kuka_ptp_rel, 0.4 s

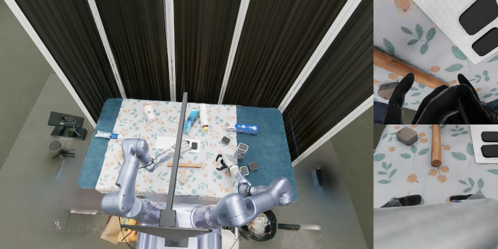R joints 25 -79 11 -92 -70 43 0, 351 -208 48, -7 76 -64, 100 5 -5, 44, tips -14 90 125, -25 127 141, -30 80 93, -38 85 71, -52 85 59. L joints -89 -97 22 -85 38 64 24, 402 2 65, -21 -34 -92, 70 -70 10, 65, tips 26 82 128, 41 137 138, 34 78 80, 43 82 63, 56 84 49. Camera -140 -34 1329, 52 3 -86, 7 -100 1

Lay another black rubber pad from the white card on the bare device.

R: GRIP(42.2)
L: PTP_REL {A1 -4.23, A2 -1.42, A3 -7.96, A4 0.40, A5 -22.57, A6 -1.88, A7 5.05}
L: GRIP(70.2)
